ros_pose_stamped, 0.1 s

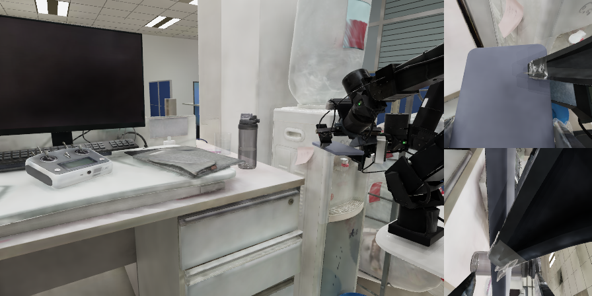R 276 140 123, 49 87 -2, 1 2 100, 49. L 250 188 127, 65 -36 -67, -49 -87 -1, 79. Camera -187 859 278, 82 -54 -21, -55 -84 0
right_pose: {position: {x: 0.2758, y: 0.1398, z: 0.1232}, orientation: {x: 0.181, y: 0.692, z: 0.676, w: 0.176}}
right_gripper: {position: 0.0492}
left_pose: {position: {x: 0.2499, y: 0.1884, z: 0.1270}, orientation: {x: 0.883, y: -0.233, z: 0.395, w: 0.101}}
left_gripper: {position: 0.0786}

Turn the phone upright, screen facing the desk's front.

right_pose: {position: {x: 0.2755, y: 0.1413, z: 0.1250}, orientation: {x: 0.180, y: 0.691, z: 0.677, w: 0.178}}
right_gripper: {position: 0.0482}
left_gripper: {position: 0.0377}
